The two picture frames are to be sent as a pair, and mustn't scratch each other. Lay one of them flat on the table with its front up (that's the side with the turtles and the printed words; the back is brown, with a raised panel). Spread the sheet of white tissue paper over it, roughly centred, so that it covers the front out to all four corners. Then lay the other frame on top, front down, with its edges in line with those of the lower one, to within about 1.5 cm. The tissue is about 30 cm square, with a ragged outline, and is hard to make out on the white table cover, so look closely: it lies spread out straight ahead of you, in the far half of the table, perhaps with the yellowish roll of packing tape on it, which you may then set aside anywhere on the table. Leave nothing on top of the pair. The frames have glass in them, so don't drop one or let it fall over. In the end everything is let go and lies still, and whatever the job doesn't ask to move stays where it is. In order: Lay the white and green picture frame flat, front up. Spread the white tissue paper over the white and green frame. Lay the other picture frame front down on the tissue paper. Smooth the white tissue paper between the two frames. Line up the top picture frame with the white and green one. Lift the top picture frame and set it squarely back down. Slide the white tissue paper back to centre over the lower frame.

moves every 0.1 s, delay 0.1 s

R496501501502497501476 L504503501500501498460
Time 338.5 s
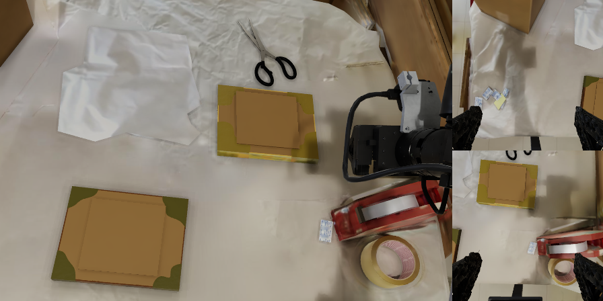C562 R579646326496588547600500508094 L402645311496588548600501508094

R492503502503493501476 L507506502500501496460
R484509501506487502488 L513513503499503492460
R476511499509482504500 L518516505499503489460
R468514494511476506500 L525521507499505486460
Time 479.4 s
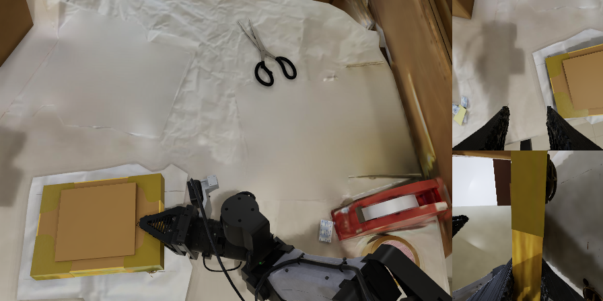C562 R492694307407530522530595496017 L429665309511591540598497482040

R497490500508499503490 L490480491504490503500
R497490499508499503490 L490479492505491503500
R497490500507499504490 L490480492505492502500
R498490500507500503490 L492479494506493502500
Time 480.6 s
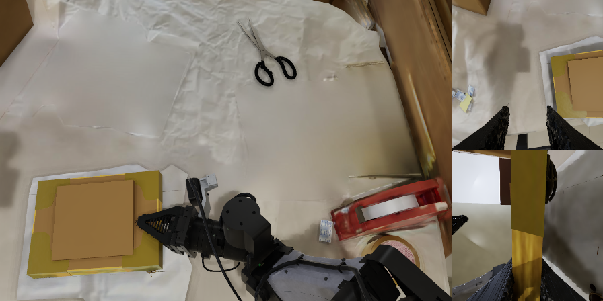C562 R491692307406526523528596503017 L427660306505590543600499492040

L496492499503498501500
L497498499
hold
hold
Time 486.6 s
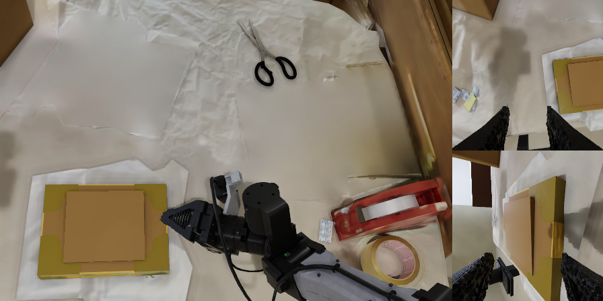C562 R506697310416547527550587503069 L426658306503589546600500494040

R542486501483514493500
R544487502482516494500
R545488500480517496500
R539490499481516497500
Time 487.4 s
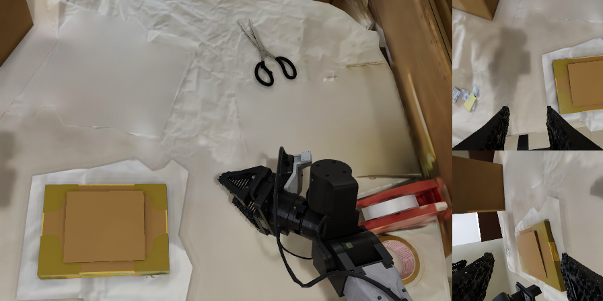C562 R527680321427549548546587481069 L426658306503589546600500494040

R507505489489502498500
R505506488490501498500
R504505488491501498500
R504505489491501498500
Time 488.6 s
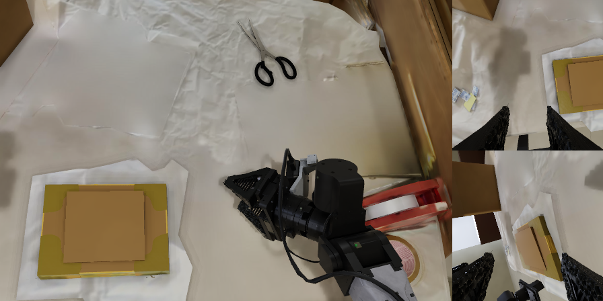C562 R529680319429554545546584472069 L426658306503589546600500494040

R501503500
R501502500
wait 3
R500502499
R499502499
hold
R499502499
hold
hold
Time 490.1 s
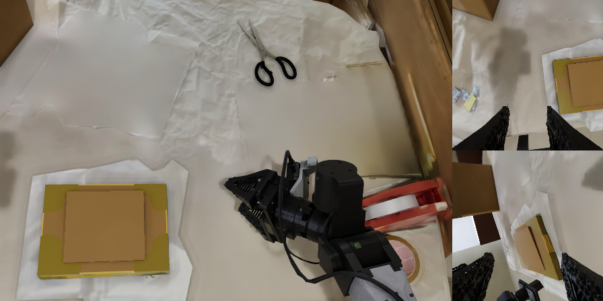C562 R530681318429554545546584471069 L426658306503589546600500494040

R500498501
R500498501
R500498501
hold
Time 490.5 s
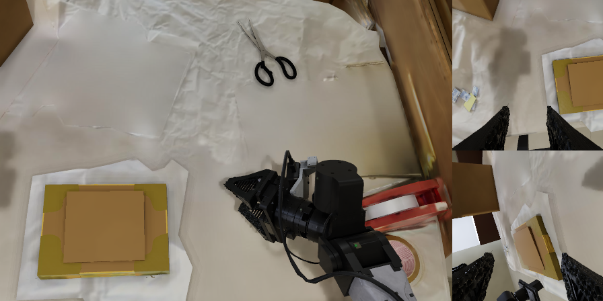C562 R530681318429554545546584471069 L426658306503589546600500494040

hold
hold
hold
hold
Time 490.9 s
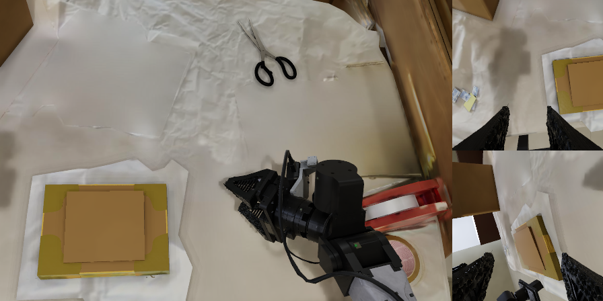C562 R530681318429554545546584471069 L426658306503589546600500494040

hold
hold
hold
hold
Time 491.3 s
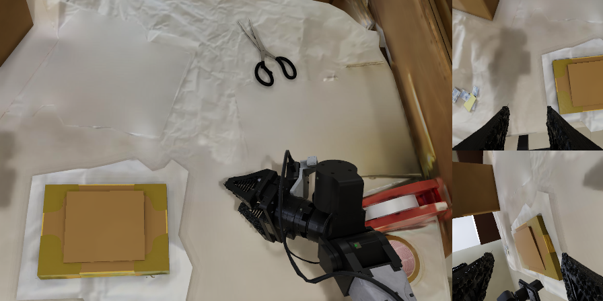C562 R530681318429554545546584471069 L426658306503589546600500494040

done
